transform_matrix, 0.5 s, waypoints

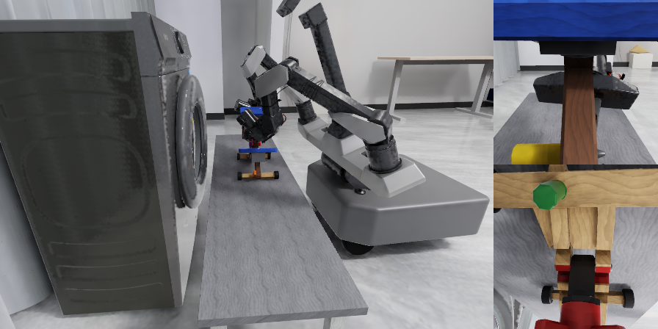R 262 -158 416, 13 80 -58, -99 11 -7, 0. L 269 -98 448, -6 -95 -29, -100 7 0, 19. Camera 451 1023 770, -12 -92 -37, -99 13 -1
right matrix: -0.012 -0.992 0.129 0.262 -0.585 0.112 0.804 -0.158 -0.811 -0.065 -0.581 0.416; gripper: 0.000
left matrix: -0.017 -0.998 -0.064 0.269 -0.292 0.066 -0.954 -0.098 0.956 0.002 -0.293 0.448; gripper: 0.019

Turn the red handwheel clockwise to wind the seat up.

right matrix: -0.026 -0.997 0.070 0.239 -0.572 0.072 0.817 -0.181 -0.820 -0.019 -0.572 0.414
left matrix: -0.013 -0.998 -0.065 0.269 -0.283 0.066 -0.957 -0.098 0.959 0.006 -0.283 0.449; gripper: 0.000
